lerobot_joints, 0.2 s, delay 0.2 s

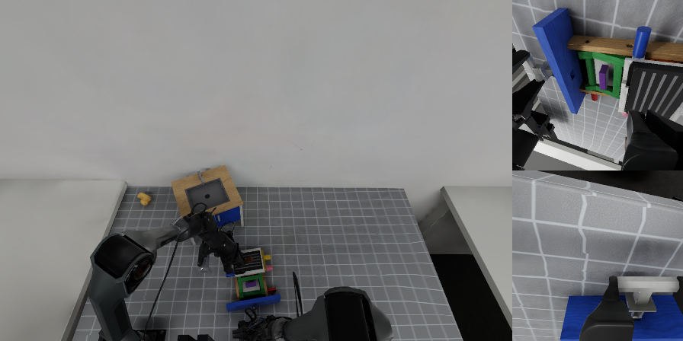R joints 89 106 -40 -36 28 -69, 64 -29 41, 27 5 -96, -16 99 1, 55. L joints -30 111 -58 -46 47 -98, 240 24 102, -16 -53 -84, 97 7 -23, 8. Camera -78 -27 965, 63 1 -78, 1 -100 0
{"right_j1.pos": 89.2, "right_j2.pos": 105.8, "right_j3.pos": -39.9, "right_j4.pos": -36.5, "right_j5.pos": 27.9, "right_j6.pos": -68.5, "right_grip.pos": 55, "left_j1.pos": -30.3, "left_j2.pos": 110.7, "left_j3.pos": -58.5, "left_j4.pos": -46.0, "left_j5.pos": 47.0, "left_j6.pos": -97.5, "left_grip.pos": 8}

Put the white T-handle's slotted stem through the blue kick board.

{"right_j1.pos": 89.0, "right_j2.pos": 105.7, "right_j3.pos": -39.8, "right_j4.pos": -36.5, "right_j5.pos": 27.8, "right_j6.pos": -68.7, "right_grip.pos": 15, "left_j1.pos": -30.3, "left_j2.pos": 110.7, "left_j3.pos": -58.5, "left_j4.pos": -46.0, "left_j5.pos": 47.0, "left_j6.pos": -97.5, "left_grip.pos": 0}
